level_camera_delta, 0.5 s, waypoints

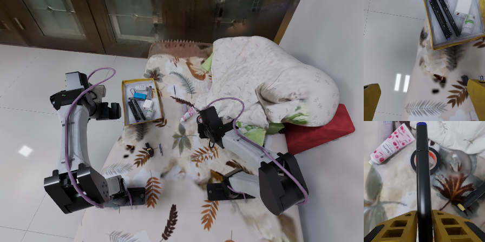R 117 773 454, -6 81 59, 100 1 8, 15. L -308 634 438, -1 89 45, 100 -2 7, 94. Camera 868, 0 84 54, 100 0 0

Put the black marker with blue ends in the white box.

R311501561498477498496 L500500500500500500501
